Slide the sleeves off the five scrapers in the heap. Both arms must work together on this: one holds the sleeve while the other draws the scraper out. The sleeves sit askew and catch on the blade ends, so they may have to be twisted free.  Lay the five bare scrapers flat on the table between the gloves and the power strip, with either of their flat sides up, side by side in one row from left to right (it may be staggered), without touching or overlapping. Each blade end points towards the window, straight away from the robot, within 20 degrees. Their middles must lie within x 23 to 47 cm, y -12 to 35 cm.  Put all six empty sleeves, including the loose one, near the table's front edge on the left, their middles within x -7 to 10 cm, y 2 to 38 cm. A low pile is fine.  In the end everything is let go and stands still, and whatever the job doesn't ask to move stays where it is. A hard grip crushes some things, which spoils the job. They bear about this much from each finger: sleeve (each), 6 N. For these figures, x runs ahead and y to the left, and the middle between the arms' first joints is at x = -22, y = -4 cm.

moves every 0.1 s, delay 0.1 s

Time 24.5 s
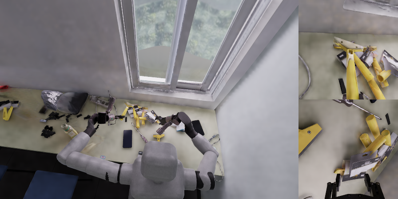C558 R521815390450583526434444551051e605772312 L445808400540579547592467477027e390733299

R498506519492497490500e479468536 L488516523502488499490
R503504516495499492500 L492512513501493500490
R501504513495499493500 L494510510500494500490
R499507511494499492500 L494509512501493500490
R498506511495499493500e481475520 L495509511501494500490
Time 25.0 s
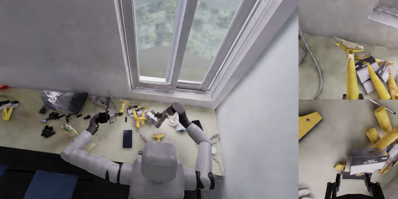C558 R521817397461591514426461554051e595762325 L440813409532577555594467492027e391735303

R499504508496499495500e488474516 L496508508500496499490
R505503511497500494500 L496506506500497500490
R501504509497500495500 L497505505500497500490
R499505507497499496500 L499504505500497500490
R500505506496499496500e481481510 L498504505500498500490
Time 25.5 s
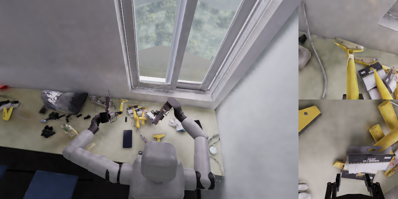C558 R520820401471595505421473555051e585753333 L438816413527576559594467500027e393737306

R501504506496500495500e479478510 L498504505501498500490
R504503510498500494500 L498504505501498500490
R502502505 L500503502
R501501502
R502501501
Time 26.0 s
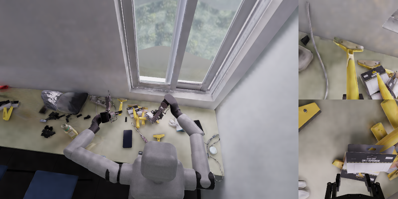C558 R520821403476597499419480556051e576747337 L437818415526576560594467502027e393738307

hold
R502501500
R502501500
hold
R498506502 L500506500
R494510503500500499500 L500511500
R491513502 L500513500
R492513502499500499500 L500513501
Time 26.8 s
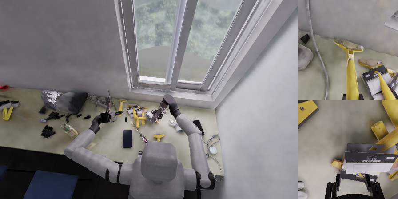C558 R519823404477597499419481556051e573747337 L437820416525576560594467502027e394739308

R495514501e481496500 L501512501
R495513500 L501513500
R502507502501500498485 L501513500
R500502501501500500485 L500513500
R499501500500500500490 L501512501
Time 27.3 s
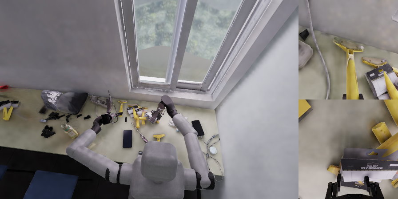C558 R517828405477597499419482556043e566746337 L437827416525576560594467502027e395741309

L500512501
L501508500500500500515
L500503500500500500515
L500500500500500500513
hold
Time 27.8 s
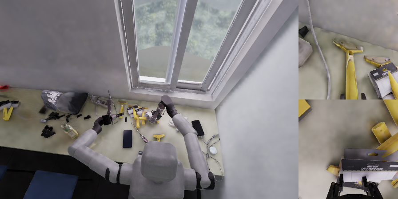C558 R517829405478597499419482556037e566746337 L437831416525576560594467503039e396743311

hold
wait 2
R502493498 L500492497
R503485496 L500485495
R505479497 L498475495
R504477497e523483504 L498470494
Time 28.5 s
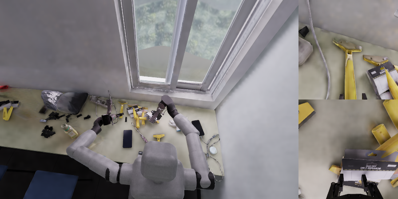C558 R517825403478598498419483556037e569746337 L437827414525576560594467503041e395741309

R503486499e514483504 L498475496
R506495503 L499483498
R503499501 L499490498
L499491498
L499491498
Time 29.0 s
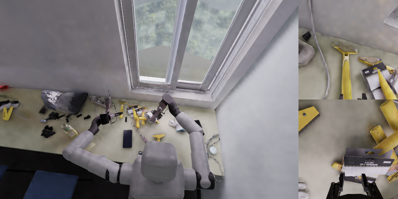C558 R518821402478597498419483556037e574741338 L437819412525576560594467503041e392738305

R501499501 L499491499
Re500491502 L499491500
Re500491502 L499494500
R504499502 L499497500
R499500500 L500498500
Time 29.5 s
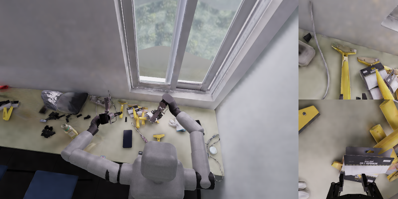C558 R518821403478597499419482556037e574739338 L436816412525576560594467503041e392737303

R499501499 L500498501
hold
hold
hold
hold
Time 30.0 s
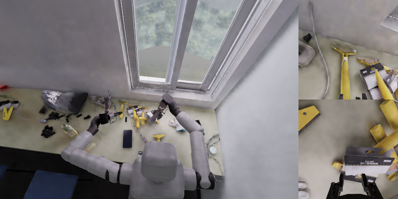C558 R518821403478597498419483556037e574739338 L437815412525576560594467502041e392736303

hold
hold
R500504502500500500513
R500508504500500499513
R500512504499500499509
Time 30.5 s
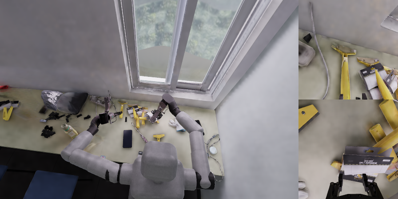C558 R518821403477597499419482556041e574739338 L436815412525576560594467502041e392736303

R500512504
R500512502
R500512501
R500510500
R500509499
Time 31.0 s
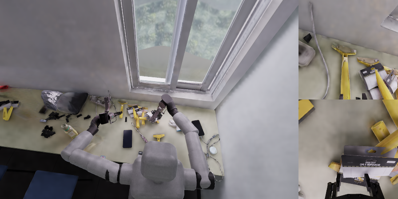C558 R518826405478597498419483556049e566742338 L436815412525576560594467503041e392736303

R499509499
R499509499e489502498
R499508499
R502505500500500498484
R501502500500500499484
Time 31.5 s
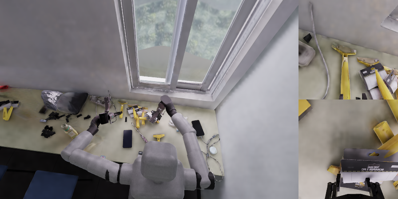C558 R517830405478598498419483556047e563743337 L436815412525576560594467503041e392736303

R501501499500500499489
R501501499
R502501499
R503501500
R502501500500500500507
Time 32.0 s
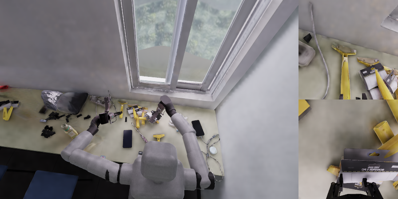C558 R517830405479598498419483556038e562743337 L436815412525576560594467503041e392736303

hold
hold
hold
hold
R501492497 L507498498501507501500
R502483495 L514495497502514503500
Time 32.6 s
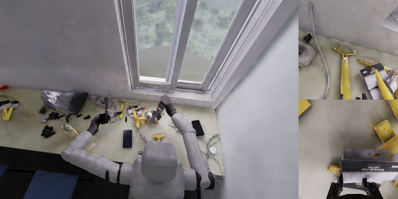C558 R517830405479598498419484557038e564743337 L437815412526576560594467500041e392736303

R501475493 L517493496502517504500
R499473490 L518493496502517503500
R493481480502501499500 L519493496503517503500
R488490471503502498500 L518494496503518504500
R490496479 L511497497501511502500
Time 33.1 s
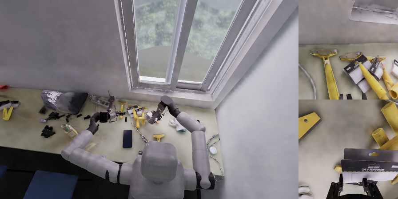C558 R516821398480598500420484559038e577736339 L446811409539575553592474470041e392736304

R491498480502501499500e509488500 L509498498501508501500
R489500474503503498500e509487500 L511499496501511503500
R488500470502501497500 L513498497501511503500
R487500470502502498500 L513498498502511502500
R486501469503502498500 L514499496502513502500
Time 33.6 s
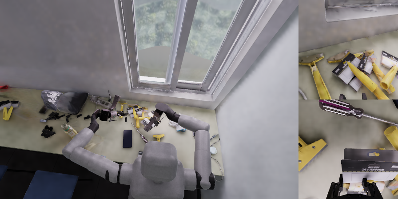C558 R511822386484599503422485561038e583732338 L450810408545576548586478454041e393735306

R487501470503501498500 L513499497501512502500
R486501470502502498500 L513498498502511503500
R485501468503503498500 L514499497502512503500
R485501469503501499500 L514499496501512502500
R485501468502501498500 L513500497501512502500
